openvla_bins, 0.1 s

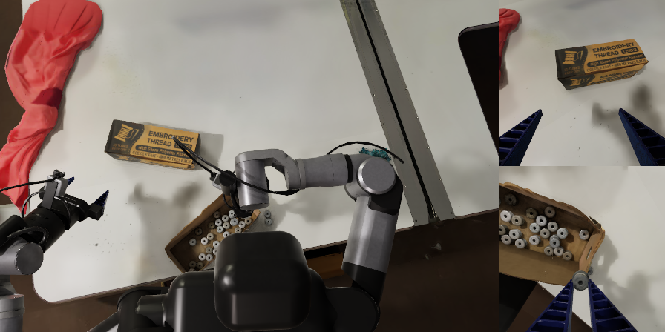R 2 109 1099, -8 26 96, 46 -85 27, 21. L -437 55 1025, 27 -55 79, 94 33 -9, 103. Camera 1221, 1 -29 -96

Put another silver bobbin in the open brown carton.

116 132 127 128 130 129 21 128 128 128 128 128 128 255
